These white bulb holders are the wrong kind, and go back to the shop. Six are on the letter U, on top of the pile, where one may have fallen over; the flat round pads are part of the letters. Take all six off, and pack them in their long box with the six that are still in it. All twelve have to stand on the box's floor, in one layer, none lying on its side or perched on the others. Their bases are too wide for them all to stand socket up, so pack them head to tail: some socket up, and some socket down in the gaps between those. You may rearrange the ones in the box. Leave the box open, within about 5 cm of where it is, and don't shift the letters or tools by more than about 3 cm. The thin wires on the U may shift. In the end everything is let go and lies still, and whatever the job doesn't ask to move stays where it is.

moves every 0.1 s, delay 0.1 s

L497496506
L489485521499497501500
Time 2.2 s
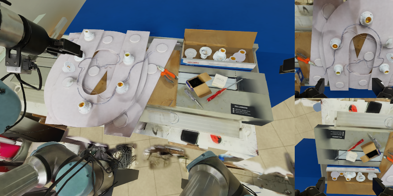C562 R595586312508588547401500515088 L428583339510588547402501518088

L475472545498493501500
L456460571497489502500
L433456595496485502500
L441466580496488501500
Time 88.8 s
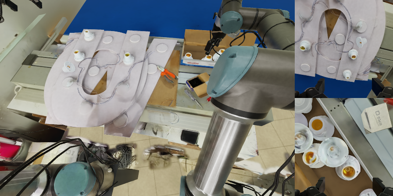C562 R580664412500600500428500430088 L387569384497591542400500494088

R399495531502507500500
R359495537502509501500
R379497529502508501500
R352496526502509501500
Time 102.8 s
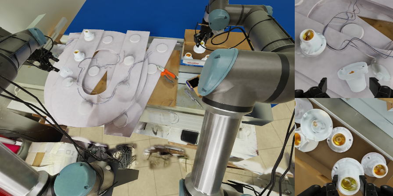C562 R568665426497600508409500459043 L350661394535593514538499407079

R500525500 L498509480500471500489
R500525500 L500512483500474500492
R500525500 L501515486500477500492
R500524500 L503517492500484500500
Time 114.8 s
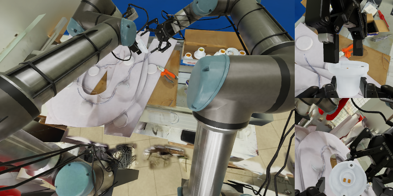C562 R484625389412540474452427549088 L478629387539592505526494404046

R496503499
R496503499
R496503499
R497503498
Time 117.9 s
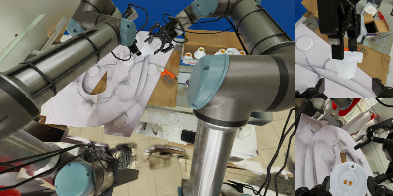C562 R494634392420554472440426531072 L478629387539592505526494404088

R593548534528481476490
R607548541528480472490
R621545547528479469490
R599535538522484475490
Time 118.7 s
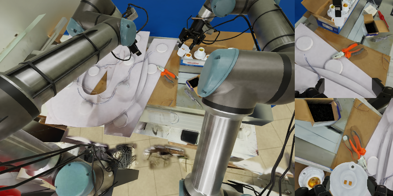C562 R547655412463592486411461479072 L478629387539592505526494404088

R614509538515487470490
R615504536514487470490
R606500532512489472490
R583498524509492478490
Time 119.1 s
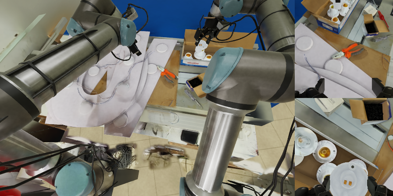C562 R573657420487599495407486465072 L478629387539592505526494404088

R556497516506495486490
R533498509503497492490
R517499505502498496490
R508499503
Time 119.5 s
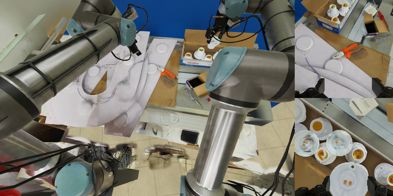C562 R586657424499600499408499461072 L478629387539592505526494404088

R504499501
R502500501
hold
hold
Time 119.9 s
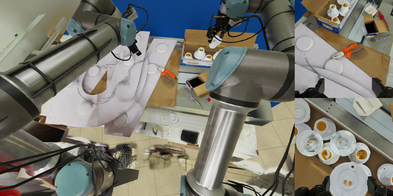C562 R587656425500600500408500460072 L478629387539592505526494404088

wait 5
L498501502501501501500
L493504506503502502500
L485507513505505504500
L475512521508507506500
L463517530511510508500
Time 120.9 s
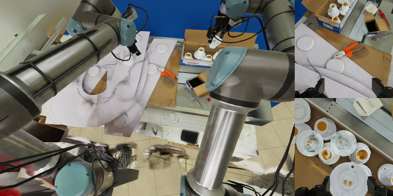C562 R587657425500600500408500460072 L476631389538592506524497403088

L452521538514513511500
L440524545516516514500
L429527550518519517500
L419529553518521520500
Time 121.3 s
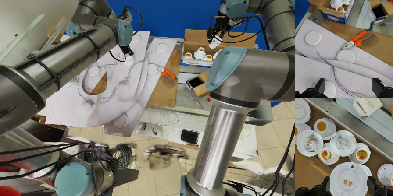C562 R587657424500600500408500460072 L464636398530595513513510401088

L410530555518522523500
L402531554517524526500
L395531552516525528500
L389530549514525530500
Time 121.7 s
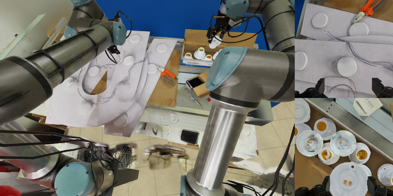C562 R587657424500600500408500460072 L443643411515596523490525404088

L385529544511525532500
L383527539508525533500
L383525533506524533500
L385523527503523532500
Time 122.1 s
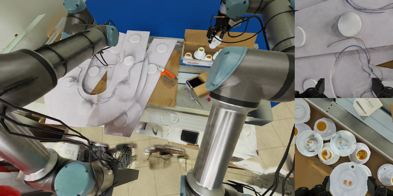C562 R587657424500600500408500460072 L415651421495595531464527411088

L389520521501521531500
L396518515499519529500
L404515510497517527500
L415513506496515524500
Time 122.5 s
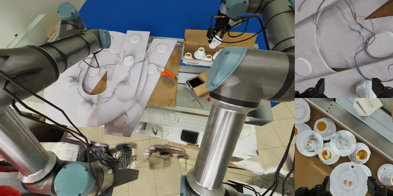C562 R587657424500600500408500460072 L390656426477591534443516419088

L427510503496512521500
L441508502496510517500
L457505501497507512500
L472503501498504508500
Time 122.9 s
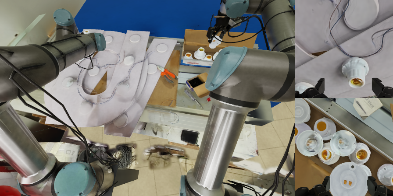C562 R587657424500600500408500460072 L373658426466588534434503425088

L484501500499502504500
L492500500
L496500501
L498499501
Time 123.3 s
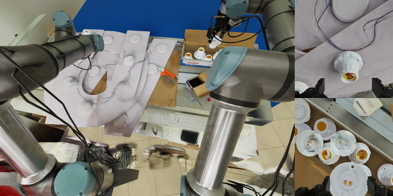C562 R587657424500600500408500460072 L369659426463587534432500427088

hold
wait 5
R500503500
R500507500
R500512499
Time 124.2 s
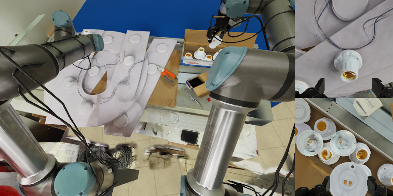C562 R587657425500600500408500460072 L369658427463587534432500426088

R500518499
R500521499
R500524499
R500526499
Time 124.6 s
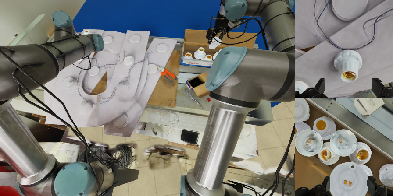C562 R587660425500600501408500460072 L369658427463587534432500426088

R500527499
R500527499 L499504500
R500527499 L499508500
R500527499 L498513500500500500492
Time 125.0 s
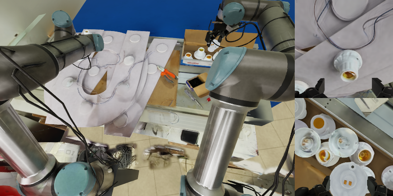C562 R587665425500600501408500460072 L369659427463587534432500426088

R500526498 L497517500500500500492
R500524498 L496520501500500500487
R500522498 L496521501500500500487
R500520499 L496520501500500500491
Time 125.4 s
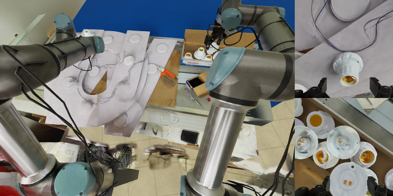C562 R587670425500600501408500460072 L368663427463587534432500426080

R500518499 L497519501500500500492
R500517499 L497516501500500500495
R500516499 L498513501
R500514499 L498508500500500500460
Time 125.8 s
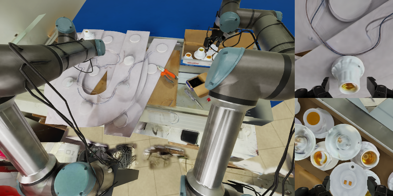C562 R587674425500600501408500460072 L368667427463587534432500426072

R500512499 L499504500500500500460
R500510499499501500514 L499502500500500500460
R500508499499501500505 L499501500500500500460
R500507498499501500505 L500501500500500500460
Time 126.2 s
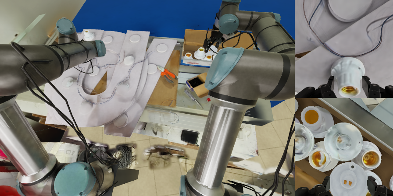C562 R587675425500600501408500461072 L368668427463587534432500426045

R500505498499500500505 L500501500500500500460
R500504499499500500505 L500501500500500500460
R500504499499500500494 L500500500500500500460
R500500499 L500498500
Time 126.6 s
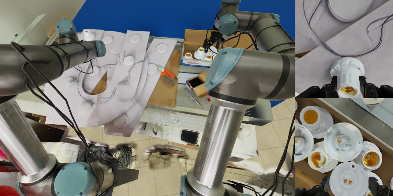C562 R587676424500600500408500461076 L368668427463587534432500426045

R500496499 L500496499
R500490500 L500493499
R500486500 L500491499
R500482501 L500487500
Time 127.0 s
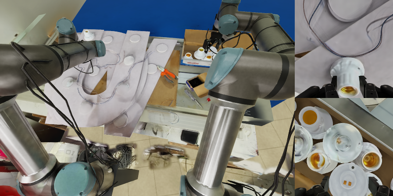C562 R587676424500600499408499461076 L368668427463587534432500426045

R500478501 L500484501
R500474501501500500512 L500483501
R500472501501500500512 L500482501
R500473501501500500512 L500482501
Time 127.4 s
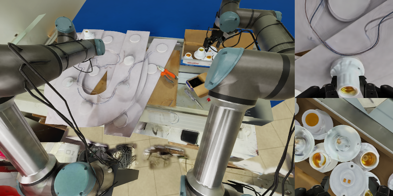C562 R587672424500600499408499461076 L368665427463587533432500426045

R500474501501500500512 L500482501
R500480501501500500507 L500485501
R500484501 L500489501
R500489501 L500492501
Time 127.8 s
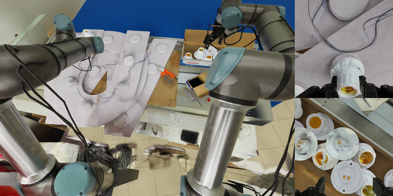C562 R587668424500600499408499461088 L368662427463587533432500426045

R500491501 L500494501
R500493501 L500495501
R500493502 L500495501
R500494501 L500495501
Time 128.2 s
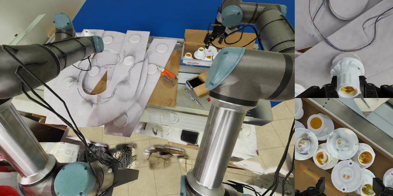C562 R587667424500600499408499461088 L367661427463587533432500426045

R500496501 L500497501
R500498501 L500498501
R501499500
hold
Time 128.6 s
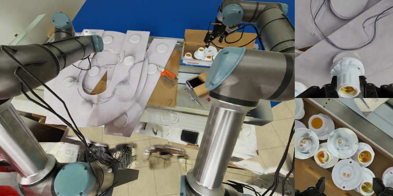C562 R587666424500600500408500461088 L368660427463587534432500426045

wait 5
L502501500
L507501502502499498490
L515501504504498496490
L527501507508496492490
L539500510511494488490
L551499512514492484490
